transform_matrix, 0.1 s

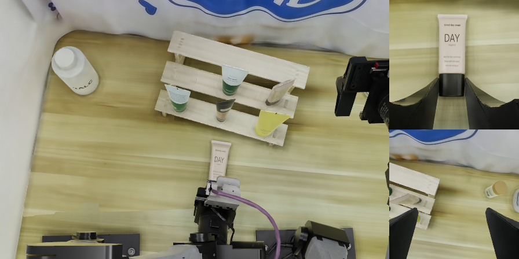R 277 -275 298, 83 0 -56, 1 -100 1, 87. L 129 -41 26, 87 -14 -48, -17 -98 -2, 33. Camera 80 6 905, 20 -1 -98, -3 -100 0
right matrix: 0.557 0.009 0.830 0.277 0.012 -1.000 0.003 -0.275 0.830 0.008 -0.557 0.298; gripper: 0.087
left matrix: 0.465 -0.175 0.868 0.129 -0.103 -0.984 -0.143 -0.041 0.879 -0.023 -0.475 0.026; gripper: 0.033

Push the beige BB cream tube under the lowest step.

right matrix: 0.557 0.009 0.831 0.277 0.012 -1.000 0.003 -0.275 0.831 0.008 -0.557 0.298
left matrix: 0.463 -0.184 0.867 0.136 -0.109 -0.983 -0.151 -0.043 0.880 -0.025 -0.475 0.027; gripper: 0.027
